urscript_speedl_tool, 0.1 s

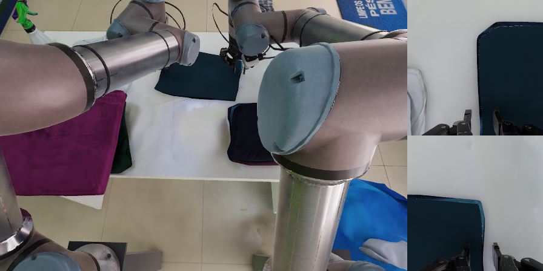R 118 713 585, 8 100 -2, 97 -8 -21, 32. L -171 709 591, -9 100 2, 97 9 -21, 31. Camera 749, -2 91 41, 100 2 0

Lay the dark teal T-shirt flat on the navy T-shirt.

speedl(in_tool([0.000, -0.001, 0.009, 0.00, 0.00, 0.00]), a=5) # right
rq_move(162) # right
speedl(in_tool([-0.001, 0.001, 0.009, 0.00, 0.00, 0.00]), a=5) # left
rq_move(164) # left
